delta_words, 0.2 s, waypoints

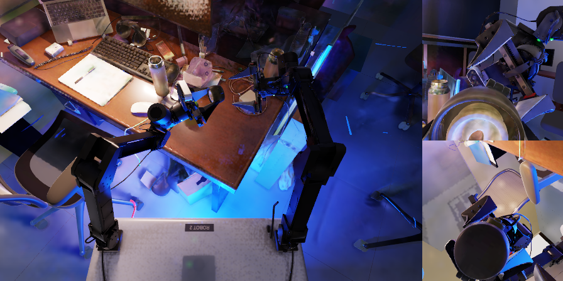R 86 592 533, -94 31 10, 21 81 -55, 85. L 14 602 519, 88 -28 38, 38 -6 -92, 63. Camera 872, 1 87 50, 100 -2 0

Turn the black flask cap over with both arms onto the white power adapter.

R down 2 away 1 tipaway 0 open 1 L left 2 away 2 ccw 1 close 15
